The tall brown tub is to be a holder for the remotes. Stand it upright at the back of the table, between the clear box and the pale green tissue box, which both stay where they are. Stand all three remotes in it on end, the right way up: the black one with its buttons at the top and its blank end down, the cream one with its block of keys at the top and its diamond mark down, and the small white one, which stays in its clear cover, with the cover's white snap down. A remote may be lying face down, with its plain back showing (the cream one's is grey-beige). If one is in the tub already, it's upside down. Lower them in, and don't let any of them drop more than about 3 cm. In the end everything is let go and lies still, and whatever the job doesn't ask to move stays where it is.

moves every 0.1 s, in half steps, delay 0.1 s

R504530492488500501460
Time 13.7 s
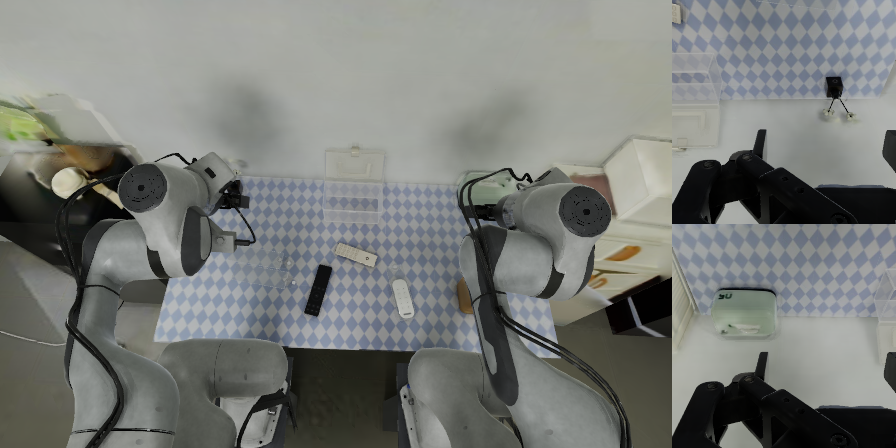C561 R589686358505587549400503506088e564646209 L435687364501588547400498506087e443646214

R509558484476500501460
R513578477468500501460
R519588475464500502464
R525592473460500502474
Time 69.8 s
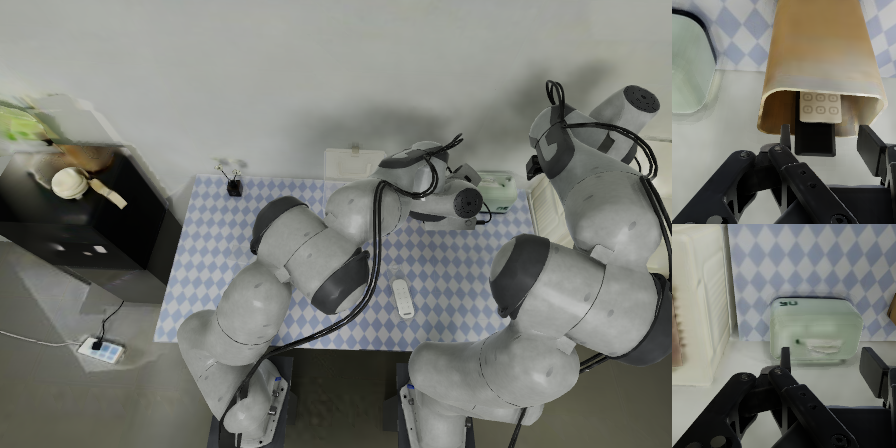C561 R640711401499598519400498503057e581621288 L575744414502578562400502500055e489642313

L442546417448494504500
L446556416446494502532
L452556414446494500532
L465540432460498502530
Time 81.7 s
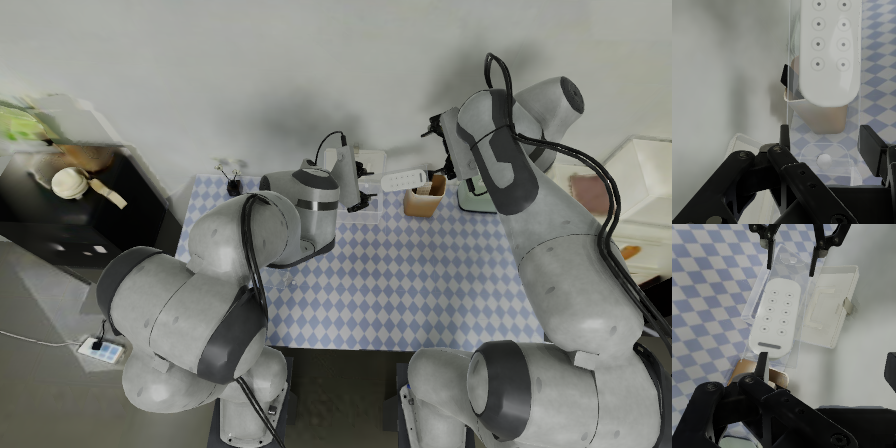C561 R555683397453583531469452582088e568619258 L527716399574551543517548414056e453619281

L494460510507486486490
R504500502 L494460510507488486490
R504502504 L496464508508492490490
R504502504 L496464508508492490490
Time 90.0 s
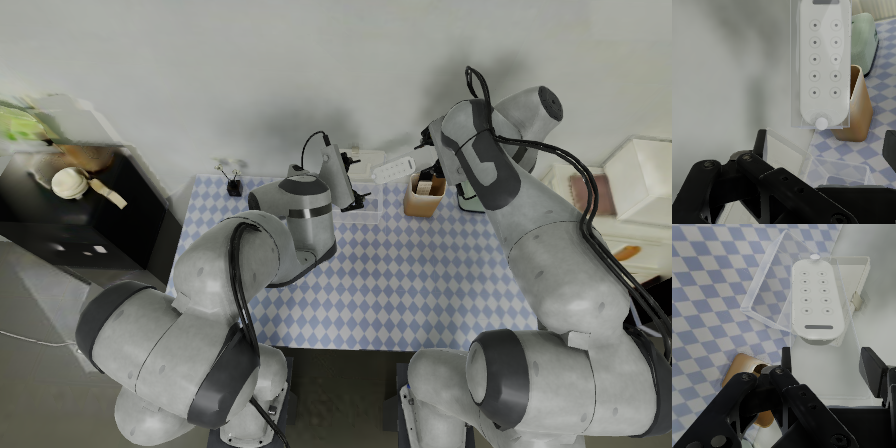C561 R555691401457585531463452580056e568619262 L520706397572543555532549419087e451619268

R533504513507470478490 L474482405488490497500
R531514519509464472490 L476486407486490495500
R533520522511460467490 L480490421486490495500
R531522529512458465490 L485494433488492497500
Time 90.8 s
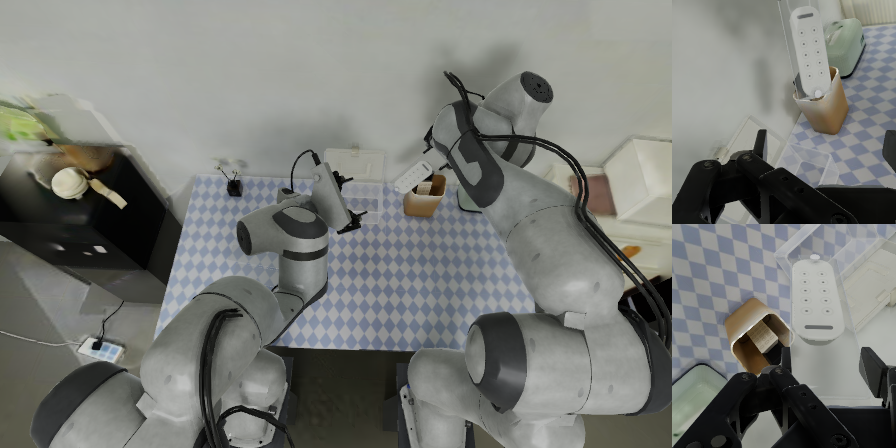C561 R565696405475593528427463558056e569618268 L516701380568544558540544419087e445624245

R532520545518456465490 L497510488492500498500
R532522547518456465490 L499508488494500498500
R532526549518454463490 L500506490
R530532551516454463490 L502502492
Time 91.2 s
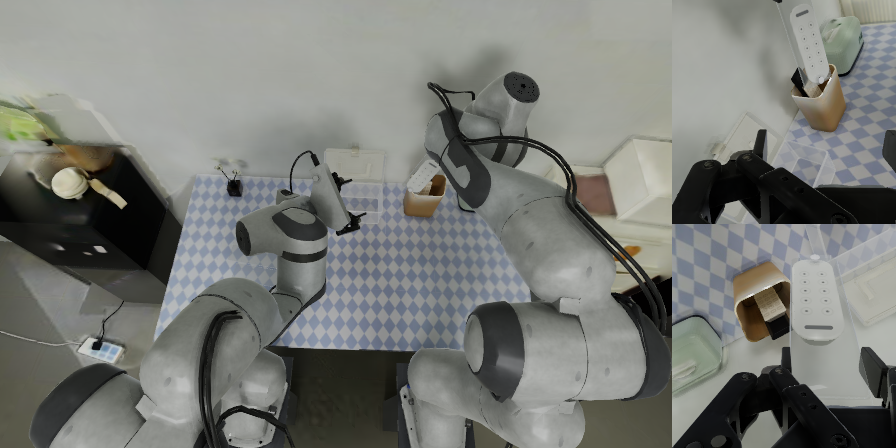C561 R570700411488594532410476536056e569618272 L516702379568546557540542419087e445624245

R520524537513466473490 L502500494
R518526533511470477490 L502498496
R515522531511472479490 Le490498504
R515522529511474479490 Le490498506
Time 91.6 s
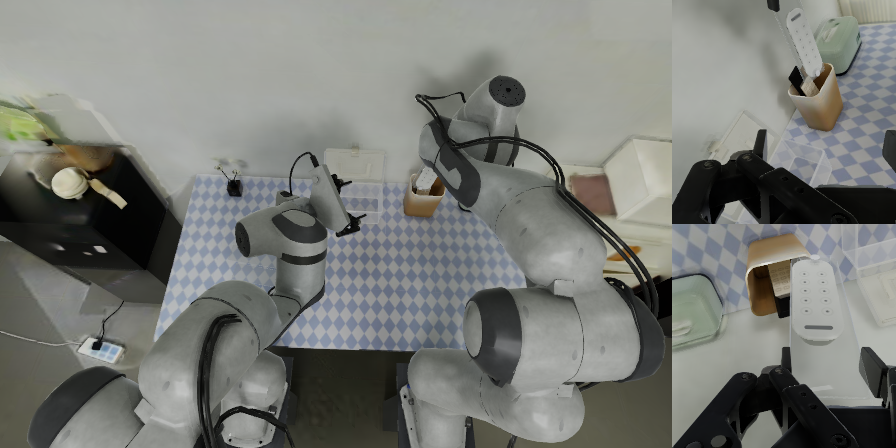C561 R573704416495593535403487521056e569619276 L516702378568546557540541418087e444625244

R513518523509478484490
R511516520507480486490 L498500504
R509514516507482488490 L496502504
R509512516507482488490 L496502504
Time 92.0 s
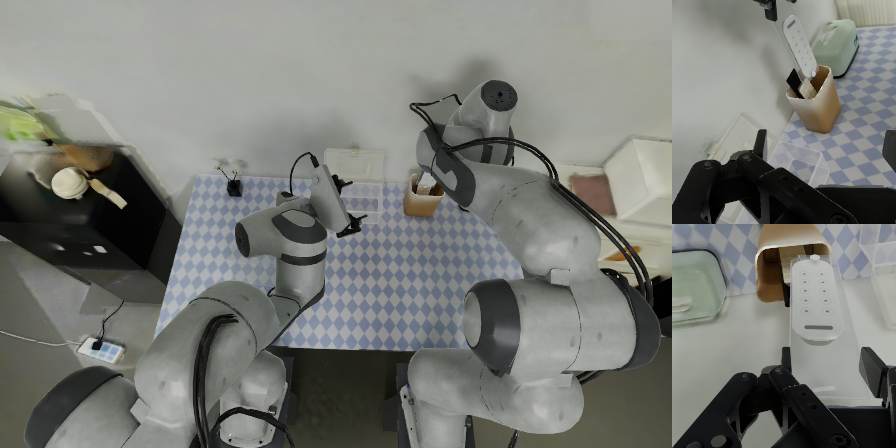C561 R574706419498593538401493514056e569619279 L516701377569545556540541418087e444625244

R509514516507484488490 L498504504
R509510512506486490490 L498504504
R509510512506488492490 L500504504
R509510512506486492490 L500504504
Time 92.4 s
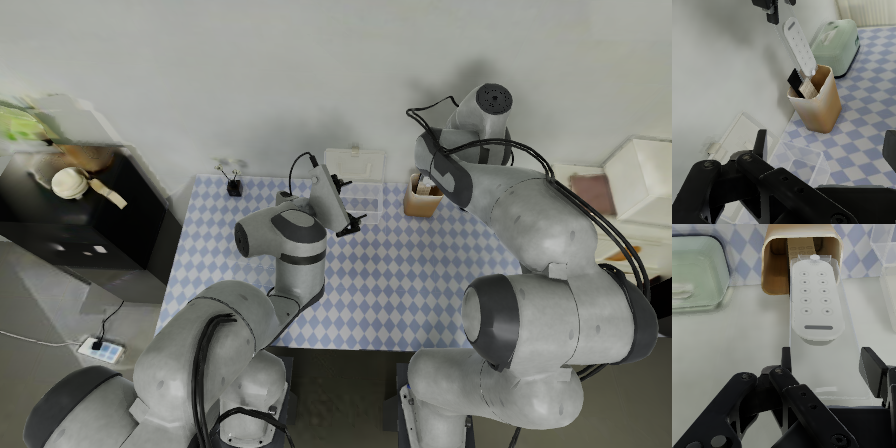C561 R575708421501592539400497508056e570619281 L516701378569545557541541418087e443625244

R508508510506488492490 L500504502
R506506506504490494490
R506502504504492496490
R504500502504494496490
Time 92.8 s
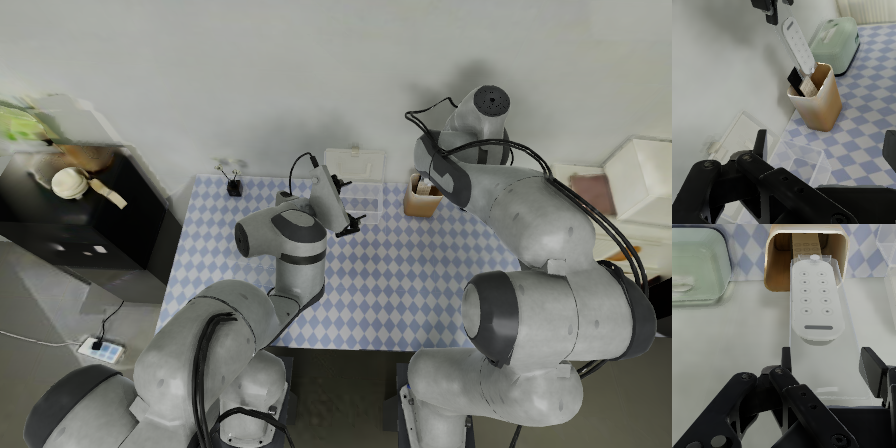C561 R575709422502592540400499506056e570619282 L516702378569546557540541418087e443625244

R504500502504494498490
R504500502504494498490 L502496502
R504500500 L502496502
R504500500 L502496502
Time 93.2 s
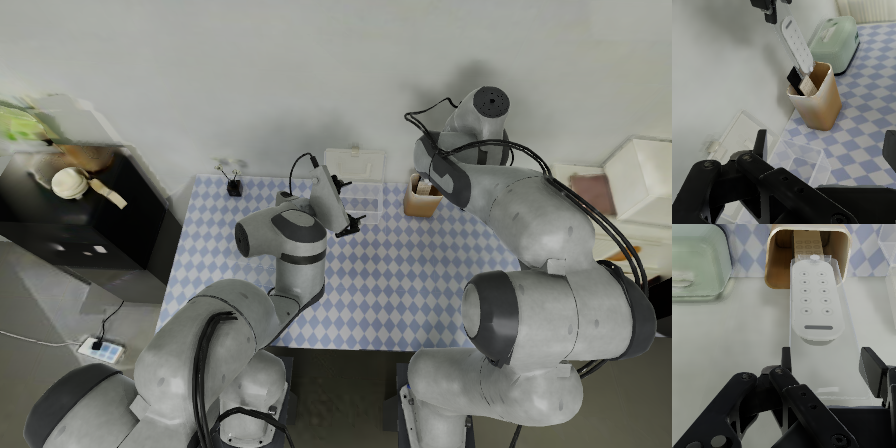C561 R575709422502591541400500504056e570619282 L516702378568546557540541418087e443624245

R504500498 L502496502
R504498498 L502496502
R504498498 L502496502
R504498498 L502496502
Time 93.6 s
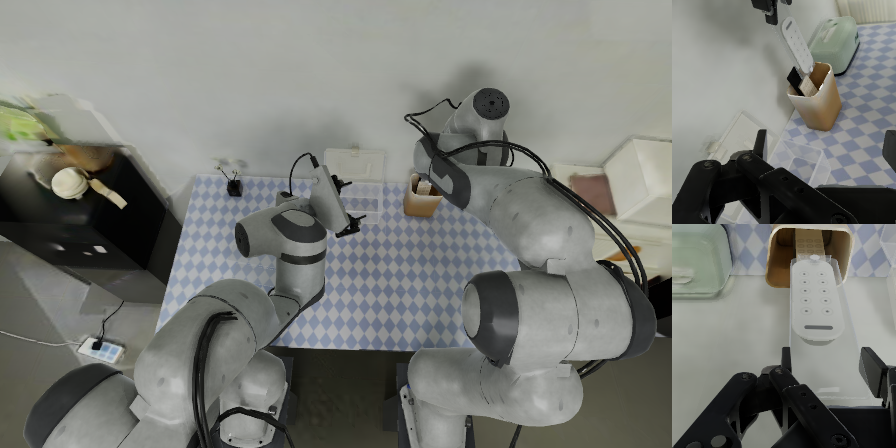C561 R575709422502591542400501503056e570619282 L516702378569546557540541418087e443624245

hold
hold
hold
hold
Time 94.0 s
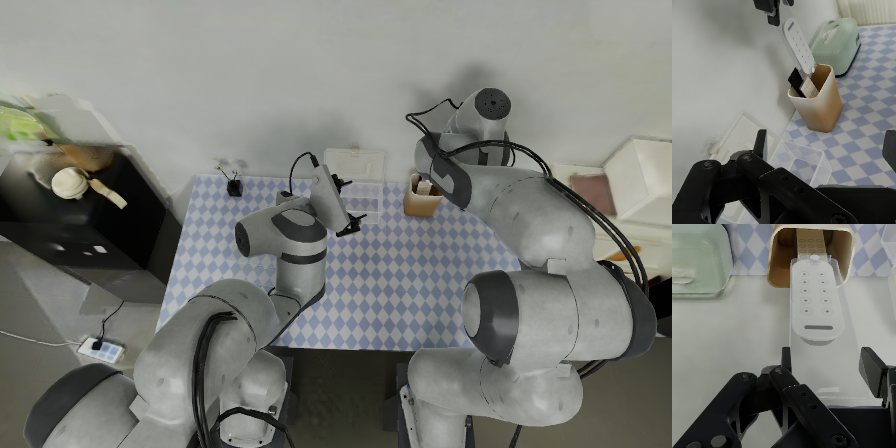C561 R576709422502591542400501503056e570619282 L516702378569545557540541418087e443624245

hold
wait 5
R500504498498502500490
R500510494496504500490
R500526494496504500490
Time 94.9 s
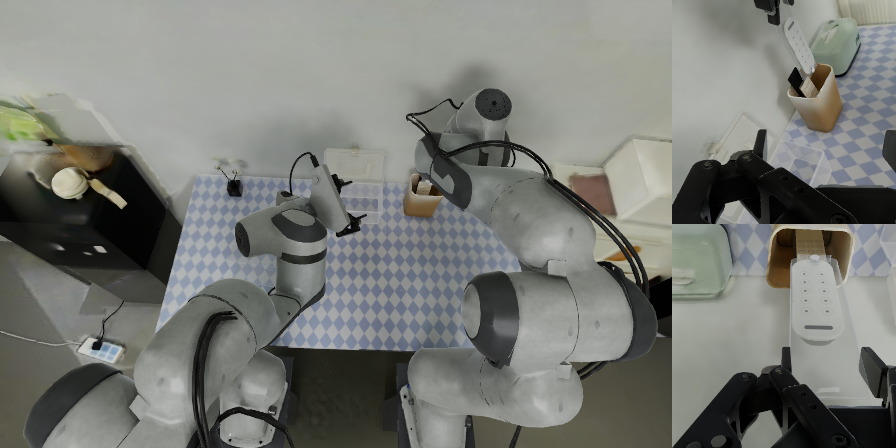C561 R576709422502591542400500503056e570619281 L516702378569546557540541418087e443624245

R500540494494506500490
R500566496496506500490
R500584502
R500572508
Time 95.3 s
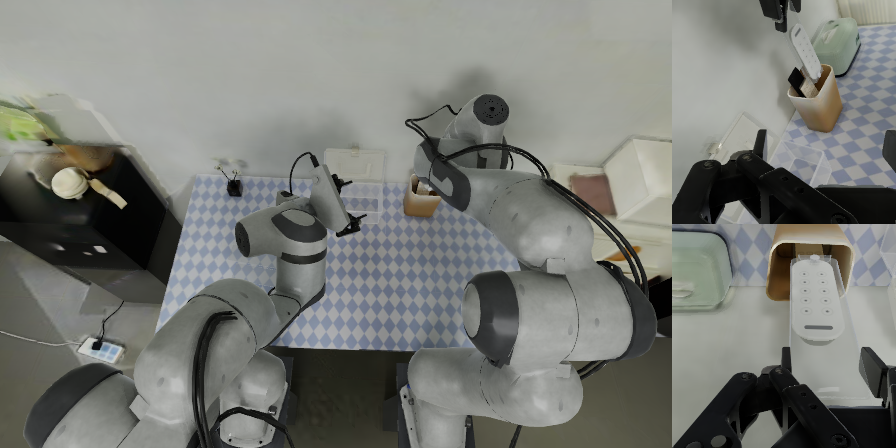C561 R576714420501592540400500504056e570619282 L516702378569546557540541418087e443624245

R500578510
R501582512
R501580512
R501590512
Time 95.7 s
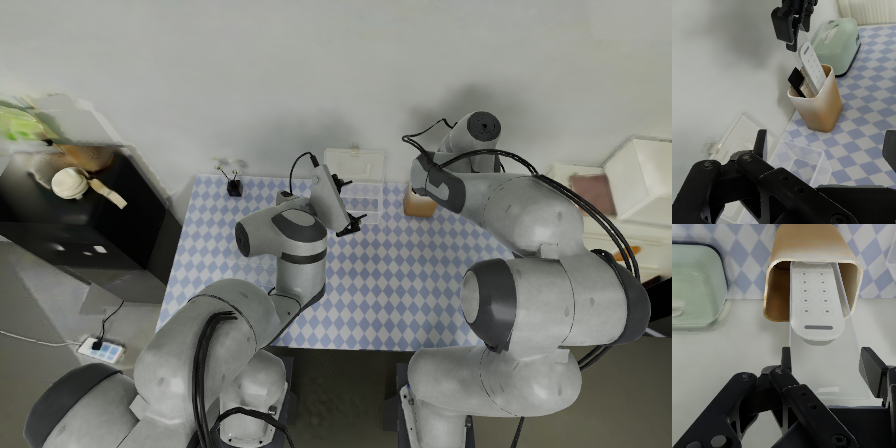C561 R576727419501592540400499504056e571620288 L516702378569546557540541418087e443624245

R501592512
R501586512
R501578512
R503566514
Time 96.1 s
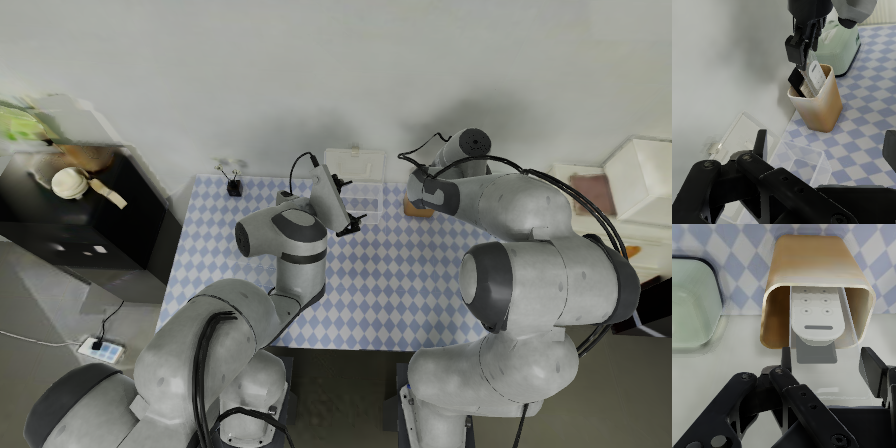C561 R576737419501592540400500504056e571622294 L516702378569546557540541418087e443624245

R503556514
R501546512
R499534512
R498530510
